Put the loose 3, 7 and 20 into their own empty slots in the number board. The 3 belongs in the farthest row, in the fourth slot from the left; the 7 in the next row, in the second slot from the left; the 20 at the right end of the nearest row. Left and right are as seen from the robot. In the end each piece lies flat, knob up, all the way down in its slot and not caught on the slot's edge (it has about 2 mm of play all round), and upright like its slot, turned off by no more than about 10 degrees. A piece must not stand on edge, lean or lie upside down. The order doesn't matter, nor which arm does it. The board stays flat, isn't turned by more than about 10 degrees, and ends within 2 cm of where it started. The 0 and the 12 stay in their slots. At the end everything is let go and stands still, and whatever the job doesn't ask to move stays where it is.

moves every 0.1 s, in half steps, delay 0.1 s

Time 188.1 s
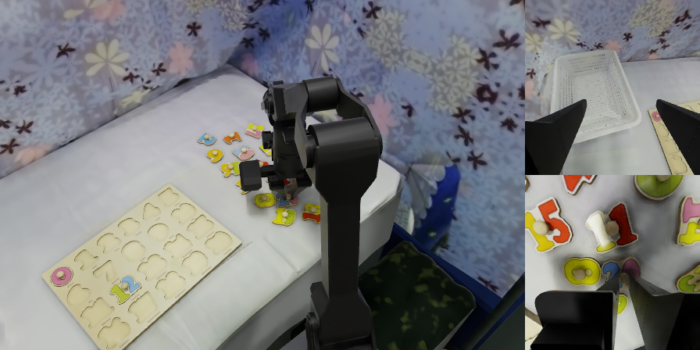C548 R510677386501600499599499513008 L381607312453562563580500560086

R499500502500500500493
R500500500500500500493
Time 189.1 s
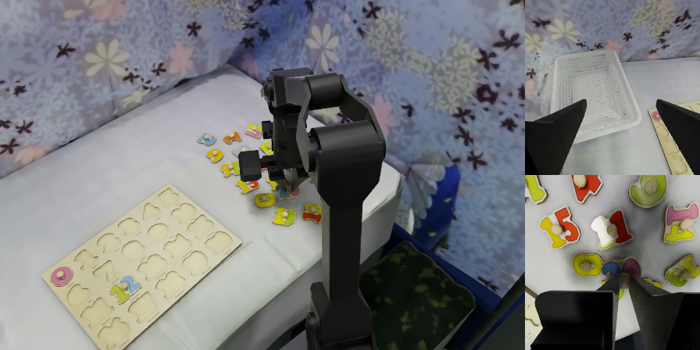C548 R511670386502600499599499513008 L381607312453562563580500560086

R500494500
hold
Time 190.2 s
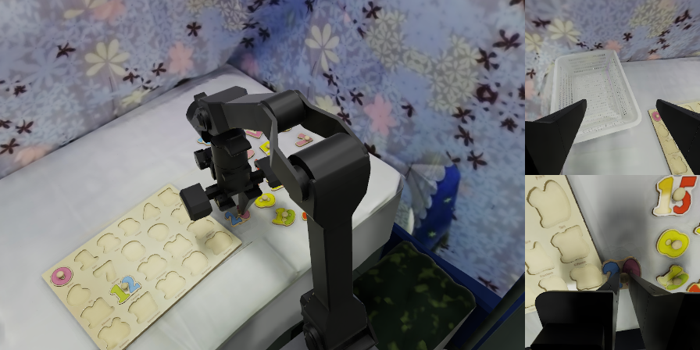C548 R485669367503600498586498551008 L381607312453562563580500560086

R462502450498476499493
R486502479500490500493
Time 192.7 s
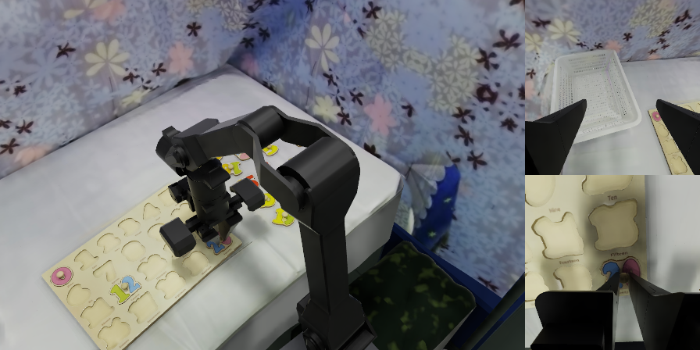C548 R479675359504600499578498562008 L381607312453562563580500560086

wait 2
R500500500500500500519
R500500500500500500519
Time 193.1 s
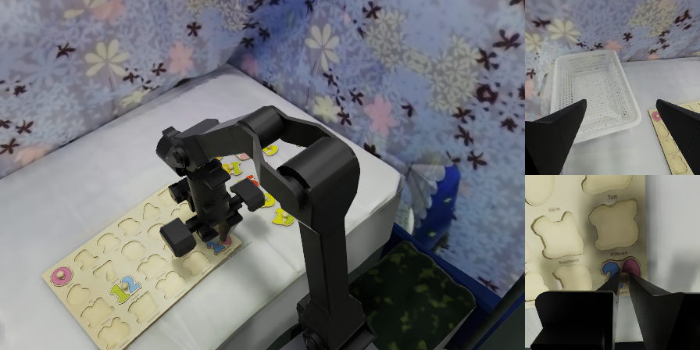C548 R479676359504600499578498562008 L381607312453562563580500560086

R500502500500500500518
hold
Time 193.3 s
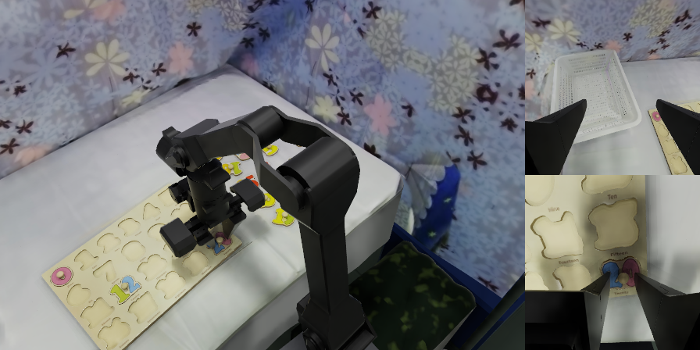C548 R479676359504600499578498562028 L381607312453562563580500560086

hold
hold
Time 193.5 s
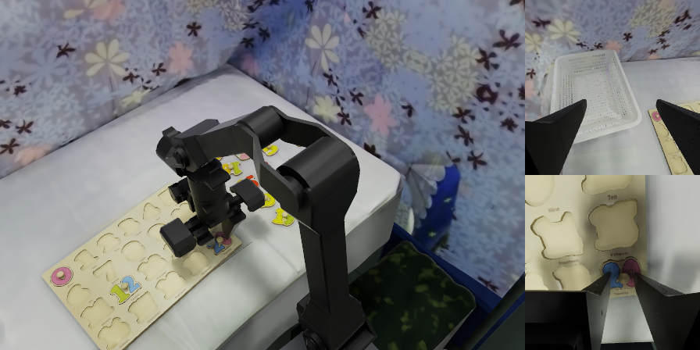C548 R479676359504600499578498562027 L381607312453562563580500560086

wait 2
R500492500
R501486498
R500476500
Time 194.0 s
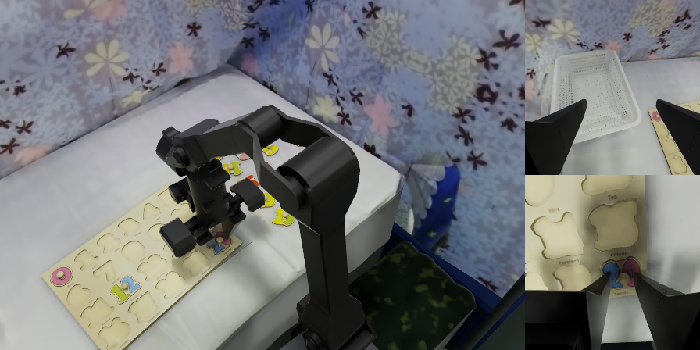C548 R479675359504600499578498562027 L381607312453562563580500560086

R497470501
R497474501
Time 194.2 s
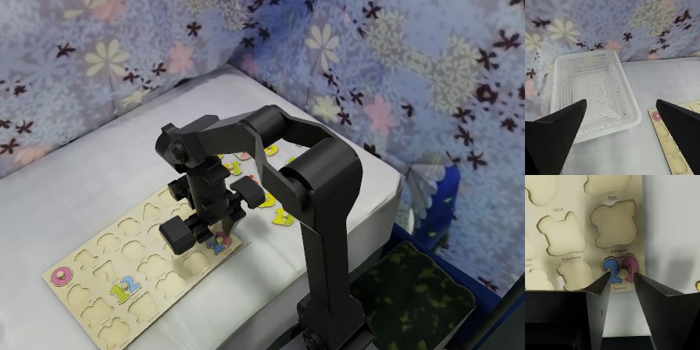C548 R479673359504600499578498562027 L381607312453562563580500560086

R499480502
R499480502
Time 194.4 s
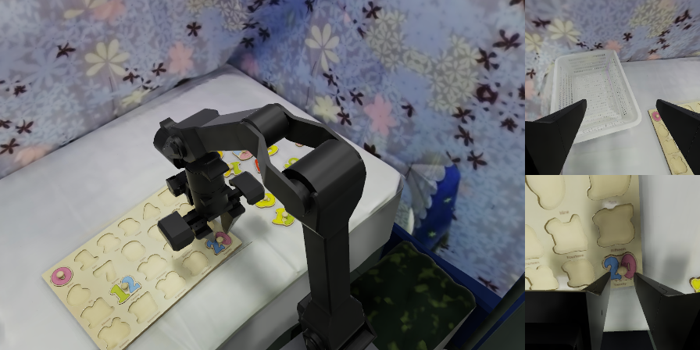C548 R479671359504600499578498562027 L381607312453562563580500560086

R500486500
R500494500
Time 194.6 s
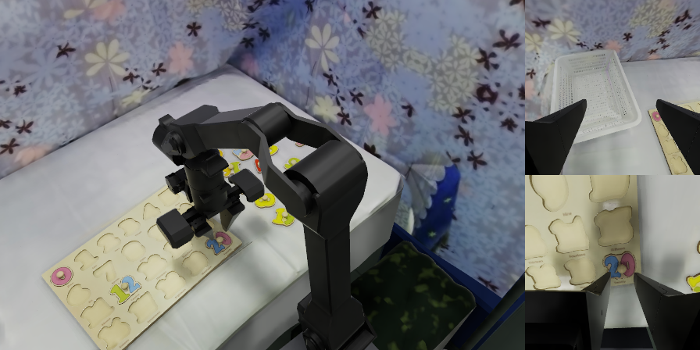C548 R479669359504600499578498562027 L381607312453562563580500560086

hold
hold
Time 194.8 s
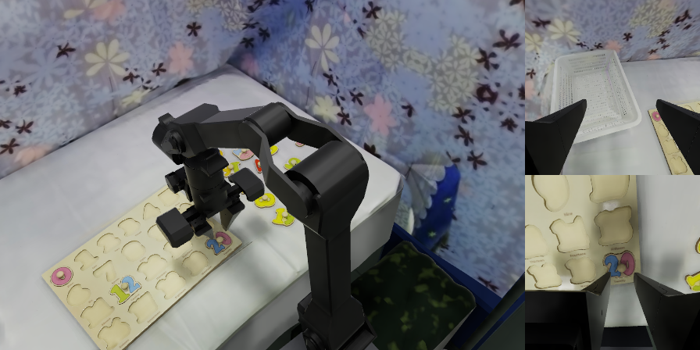C548 R479669359504600499578498562027 L381607312453562563580500560086

R497496510502502501500
R494494535505508503500
R492492570509518504500
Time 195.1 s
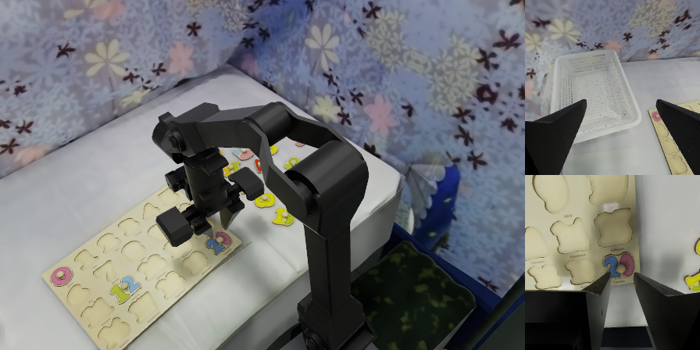C548 R478668360503600499579498561027 L381607312453562563580500560086

R496490603513526506500
R503490633514534507500
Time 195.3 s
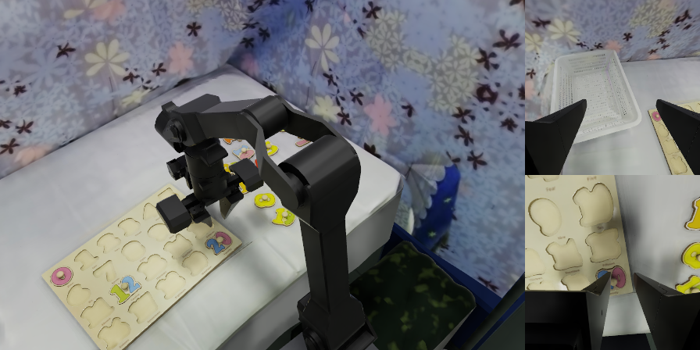C548 R477668368502600502583497556027 L381607312453562563580500560086

R515490655518538509500
R533492668521542508500
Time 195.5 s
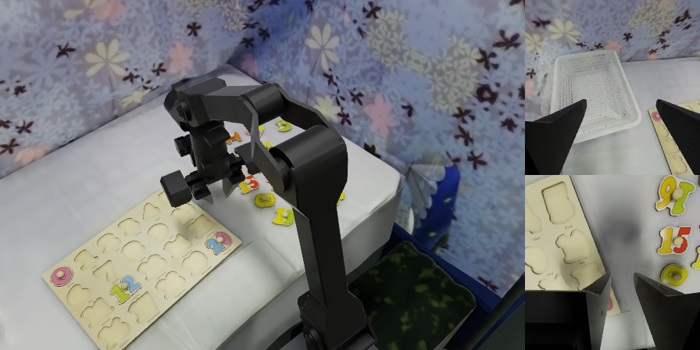C548 R478668382500600507589496545027 L381607312453562563580500560086

R552496673521544506500
R571500672521544506500
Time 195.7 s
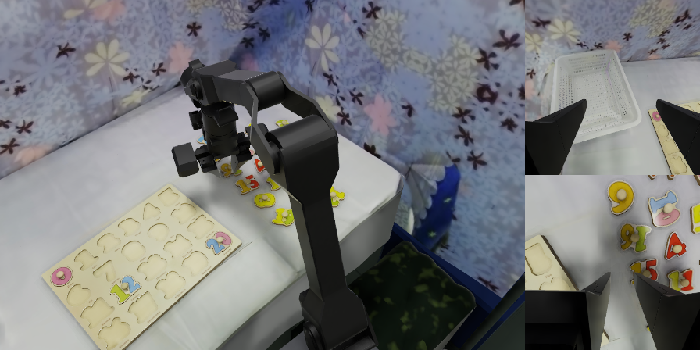C548 R481668399499599515595496531027 L381607312453562563580500560086

R587502662521544506500
R596504644520540505500
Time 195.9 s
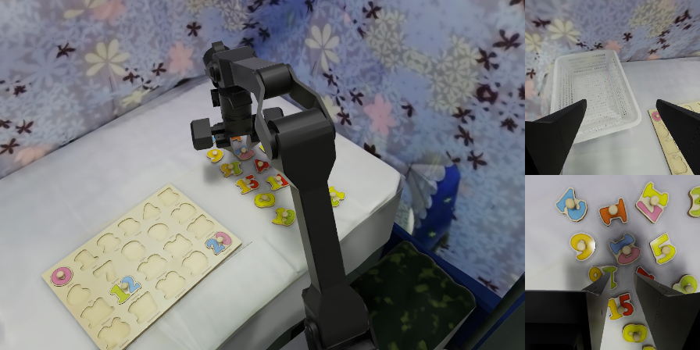C548 R488669417501598522599496516027 L381607312453562563580500560086

R600506621517536502500
R591506596515530501500
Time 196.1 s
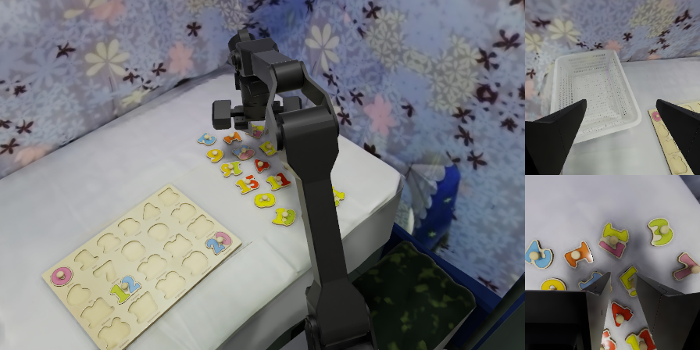C548 R498670431503596528600497502027 L381607312453562563580500560086

R571506569513524502500
R542502541508514502500
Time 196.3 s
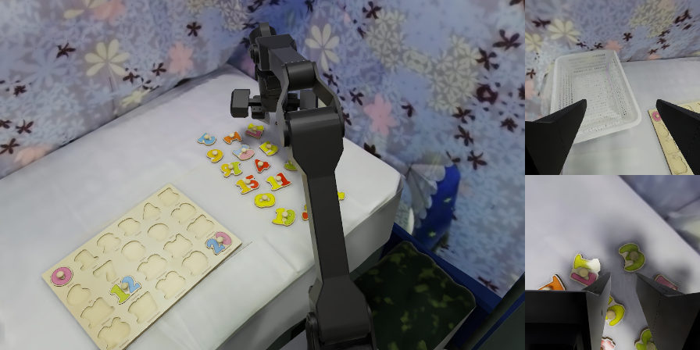C548 R507671440506595532600497492027 L381607312453562563580500560086

R519502516502506501500
R502498505
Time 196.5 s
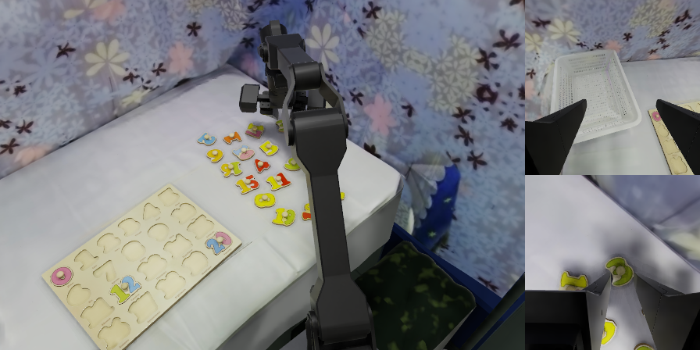C548 R510672443507594534599498487027 L381607312453562563580500560086

hold
hold
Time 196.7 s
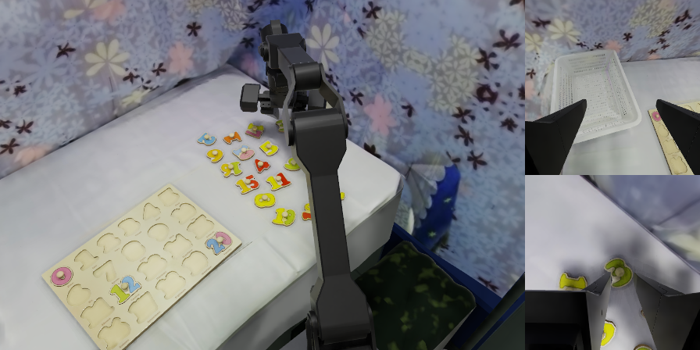C548 R510672443507594533599497487027 L381607312453562563580500560086

hold
hold
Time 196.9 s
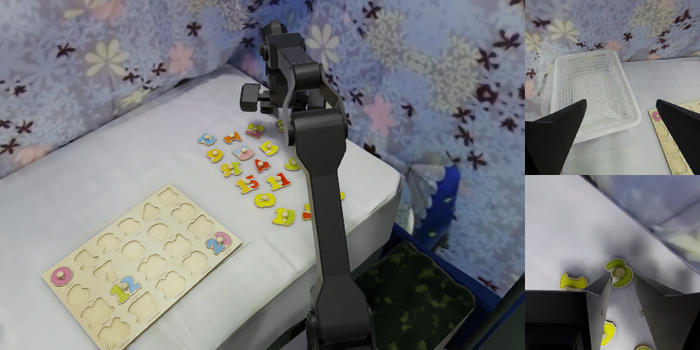C548 R510672444507594533599497487027 L381607312453562563580500560086

R498502504503500499500
R500504504
R502508505504500500500
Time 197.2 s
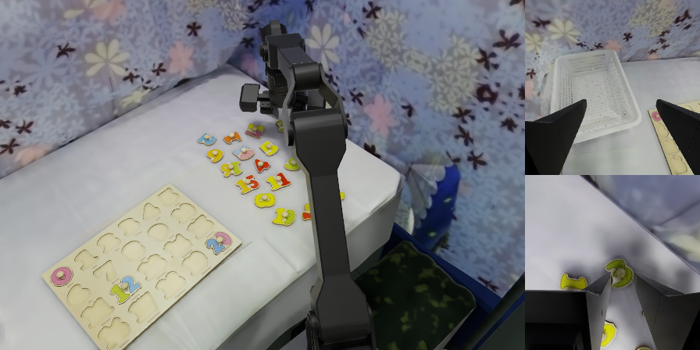C548 R510672444507594534599497487027 L381607312453562563580500560086

R503508508
R503506504
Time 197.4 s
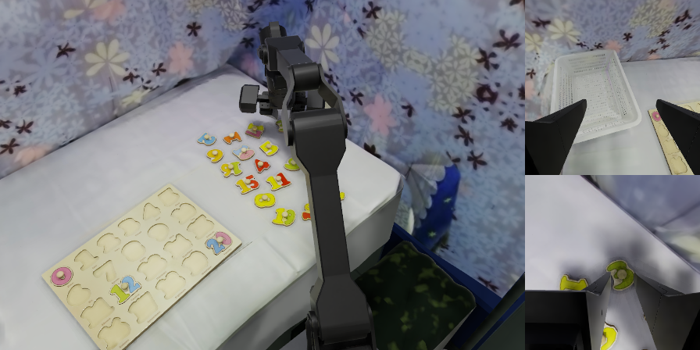C548 R510673444507593535599498487027 L381607312453562563580500560086

R501504503
R501506503503500499500
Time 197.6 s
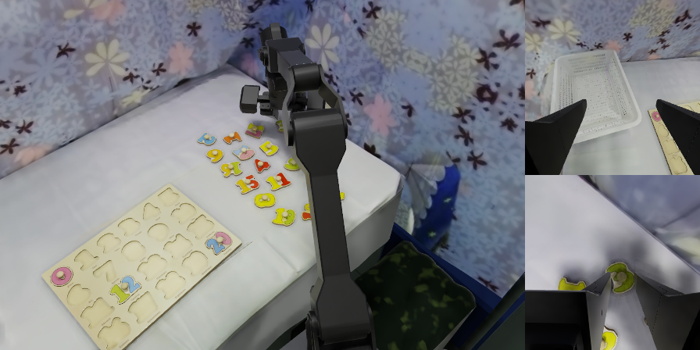C548 R510673445507593536599498487027 L381607312453562563580500560086

R502506505
R501508503
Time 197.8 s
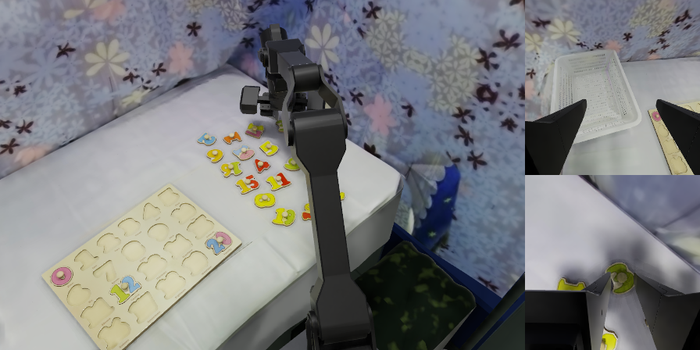C548 R510674445507593537599498487027 L381607312453562563580500560086

R502508501
R500508500
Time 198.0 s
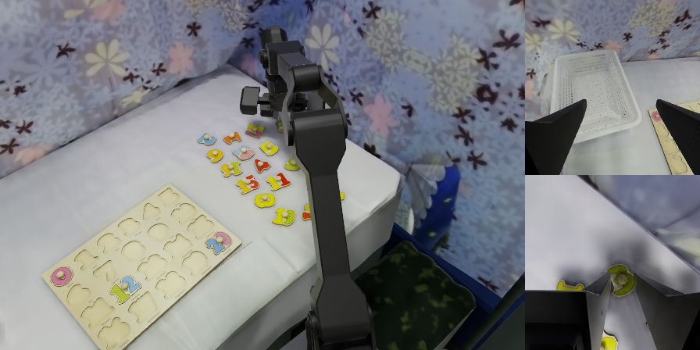C548 R510675445507593537599498487027 L381607312453562563580500560086

R500510500
R500508500
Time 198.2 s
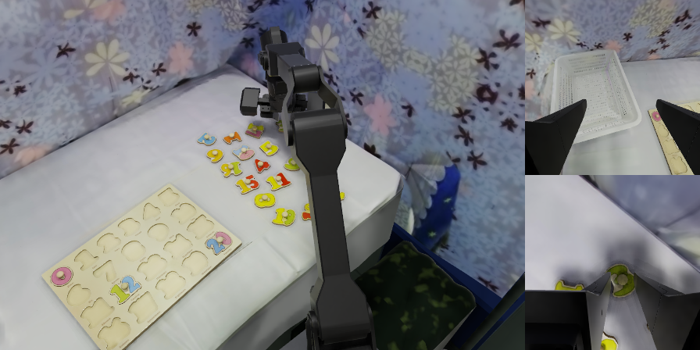C548 R510675445507593537599498487027 L381607312453562563580500560086

R501508498
R501504498
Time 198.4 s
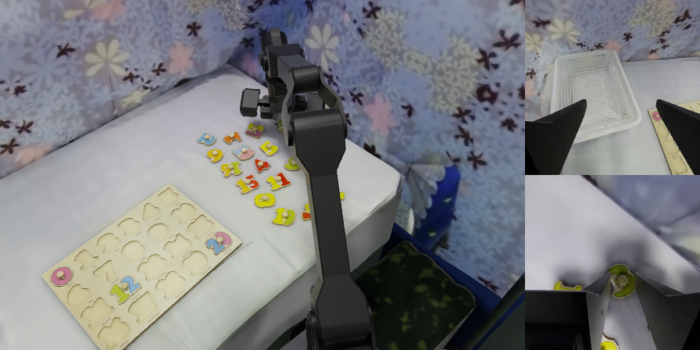C548 R510676445507593537599498487027 L381607312453562563580500560086

hold
hold
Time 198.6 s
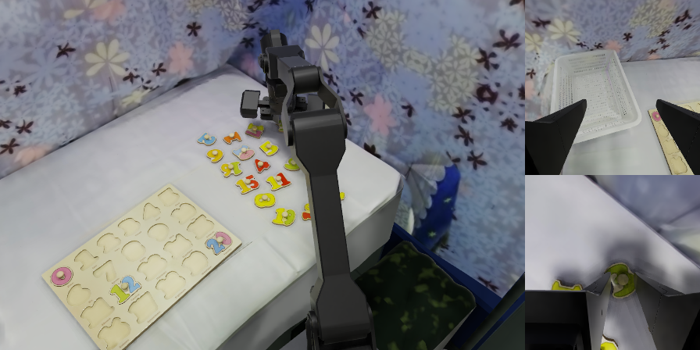C548 R510677445507593537599498487027 L381607312453562563580500560086

hold
R502500501500500500474
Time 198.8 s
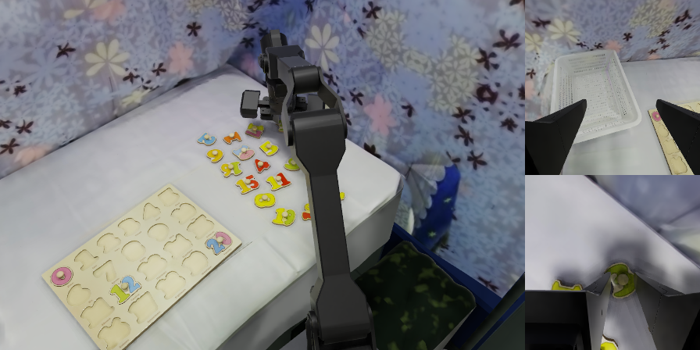C548 R510677445507593537599498487027 L381607312453562563580500560086

R502500501500500500474
R500500500500500500488
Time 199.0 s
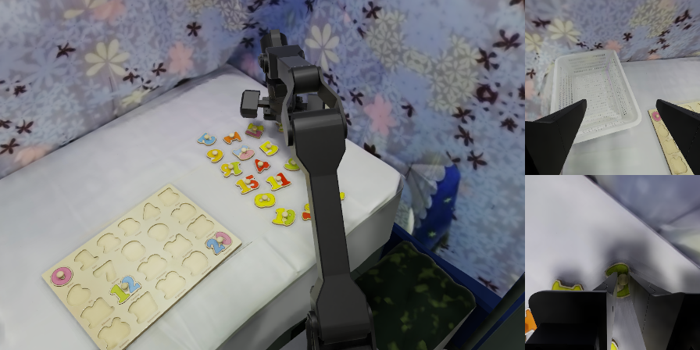C548 R510677445507593537599498487010 L381607312453562563580500560086

R500500500500500500494
R500500500500500500494
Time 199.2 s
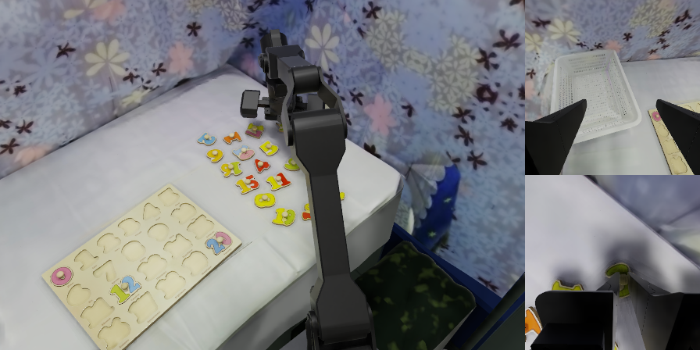C548 R510677445507593537599498487007 L381607312453562563580500560086

R500502500500500500494
R500494500
R500486500
R502476501
R499470502
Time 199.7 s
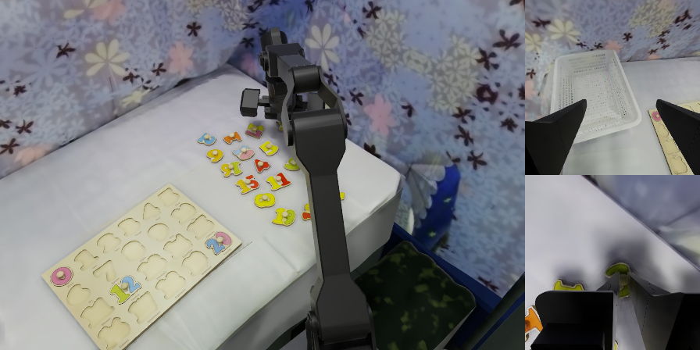C548 R510675445507593537599498487007 L381607312453562563580500560086

R499470502
R499472502
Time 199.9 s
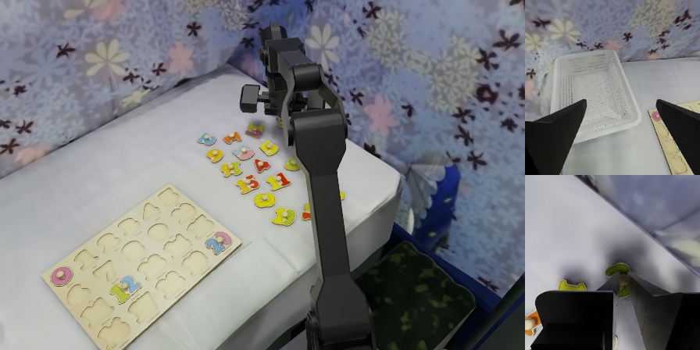C548 R510672446507593537599498487007 L381607312453562563580500560086

R500474500
R501484498
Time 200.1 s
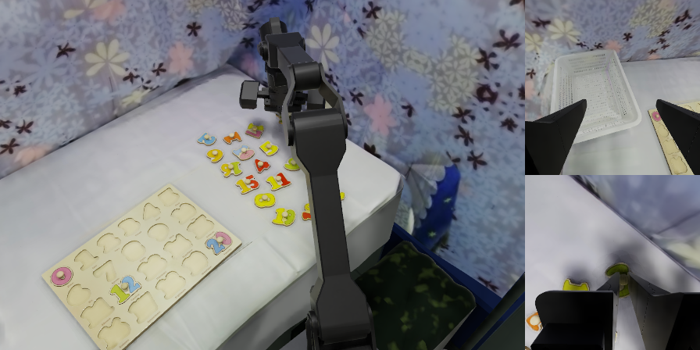C548 R510670446507593537599498487007 L381607312453562563580500560086

R502492501
hold
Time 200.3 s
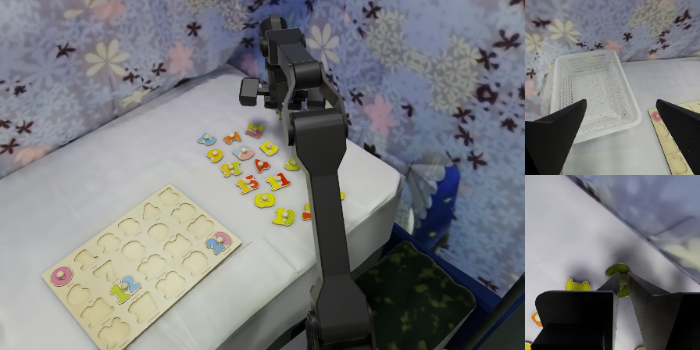C548 R510669446507593537599498487007 L381607312453562563580500560086

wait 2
R486500497
R453500486500496500494
R408504465497488501494
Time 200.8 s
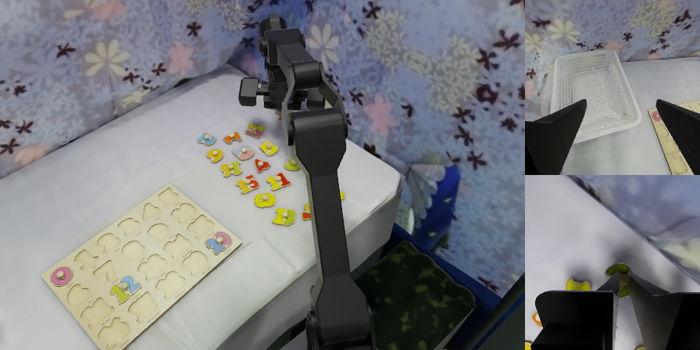C548 R508669445507593537599497488007 L381607312453562563580500560086

R368502446497484501494
R340502423497480501494
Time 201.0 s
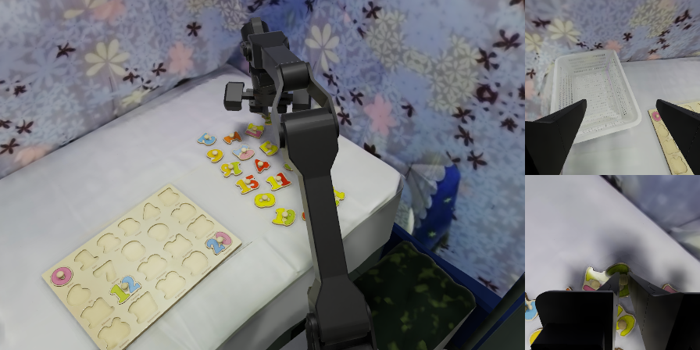C548 R498669441505593537600497492007 L381607312453562563580500560086

R324504399498476499494
R321506375498474499494
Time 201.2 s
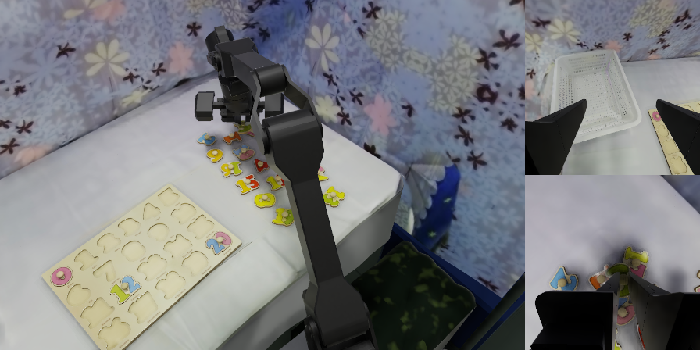C548 R482669433503593536600497500007 L381607312453562563580500560086

R331506356498474499494
R347506341498474499494
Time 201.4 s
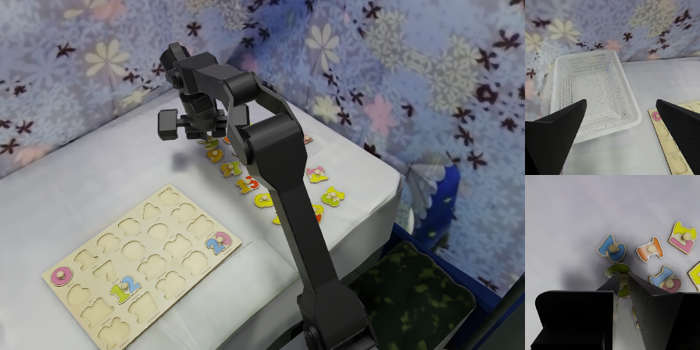C548 R464669419500593536599496510007 L381607312453562563580500560086

R367506336498474499494
R393506342498476499494
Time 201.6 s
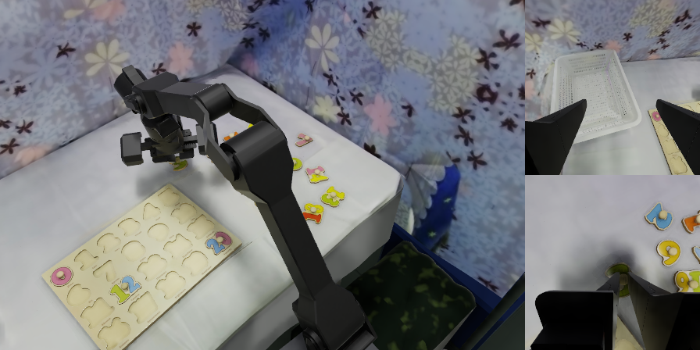C548 R449669403497593535598496519007 L381607312453562563580500560086

R420506355501478498494
R443506376501482498494
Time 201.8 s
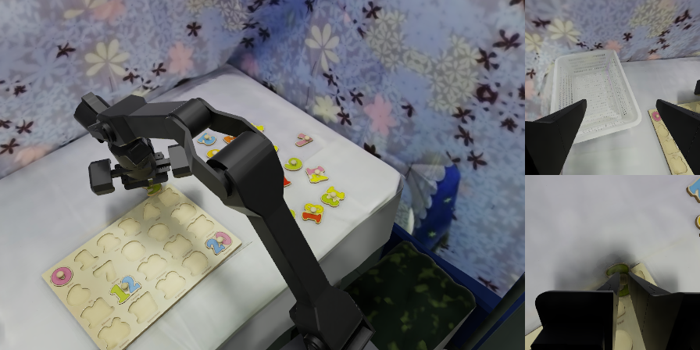C548 R439670387495594535596495527007 L381607312453562563580500560086

R462504405500486500494
R481502444500492500494
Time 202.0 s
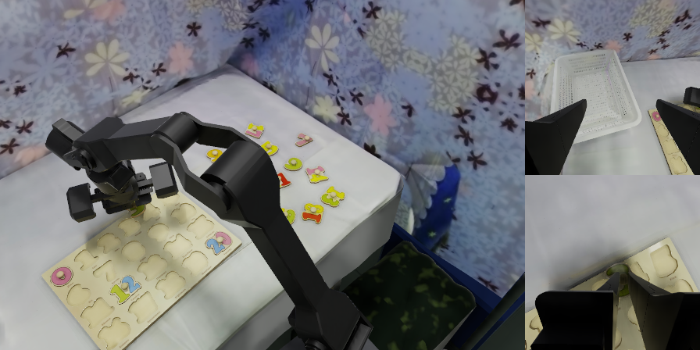C548 R434670376493593535594494533007 L381607312453562563580500560086

R495500479
hold
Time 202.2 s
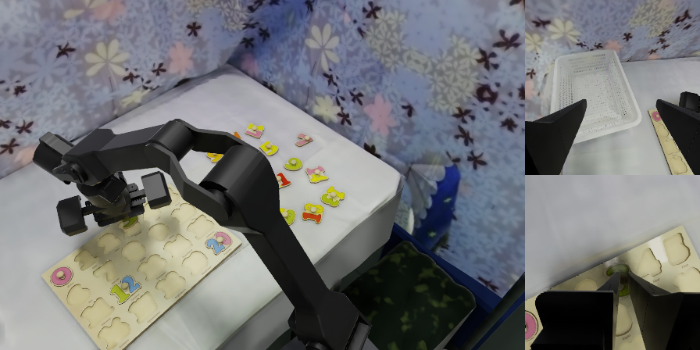C548 R432670371492593535593494536007 L381607312453562563580500560086

hold
hold
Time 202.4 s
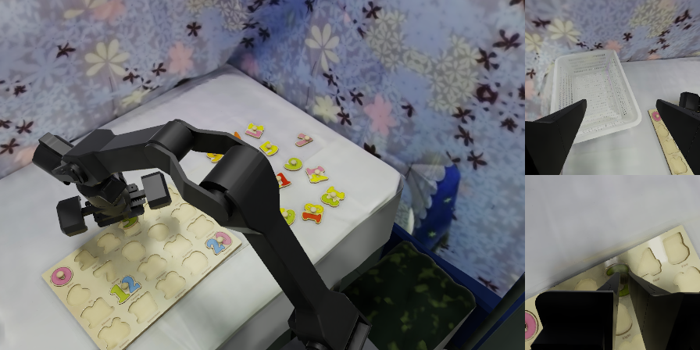C548 R433670371492593535593494535007 L381607312453562563580500560086

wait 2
R498504499
R498508499501500503494
R498510499
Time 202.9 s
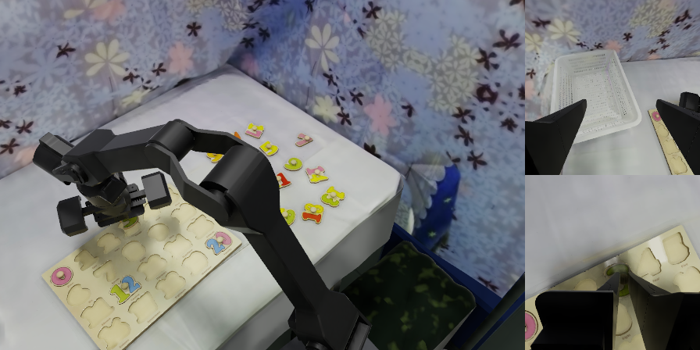C548 R433671371492593535593494535007 L381607312453562563580500560086

R498508499
R496506498501500503494
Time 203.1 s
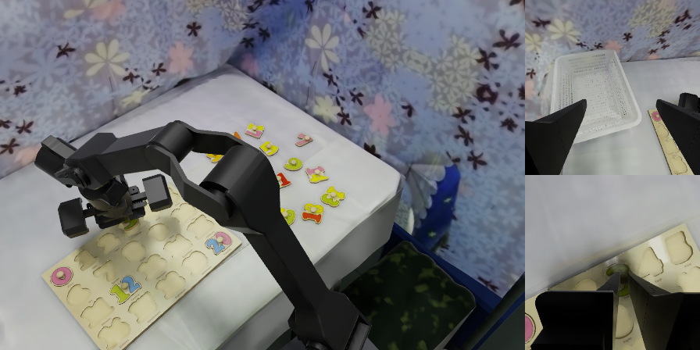C548 R432671371492593536593495535007 L381607312453562563580500560086

R499510497
R498510499
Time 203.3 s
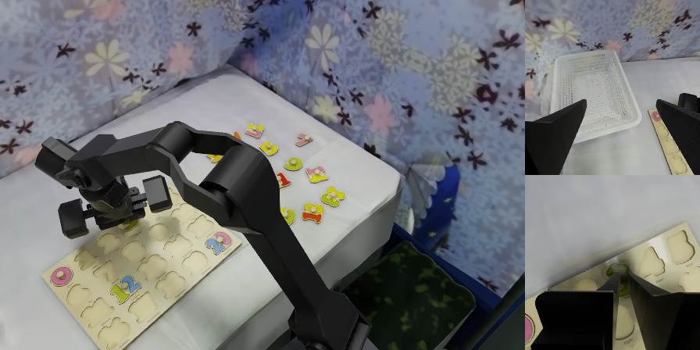C548 R432672371491593536594495535007 L381607312453562563580500560086

R498506499
R500510500
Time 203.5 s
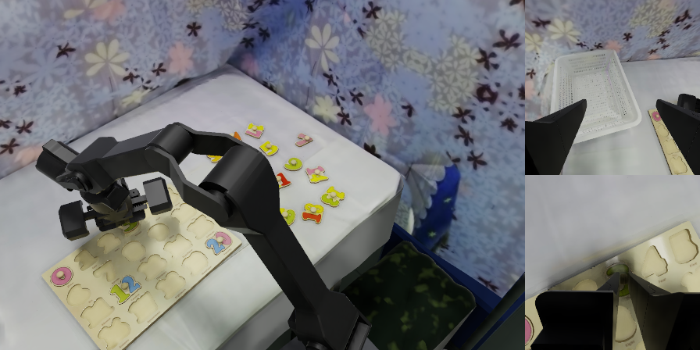C548 R432673371491593536594496535007 L381607312453562563580500560086

R500510500
R500510500
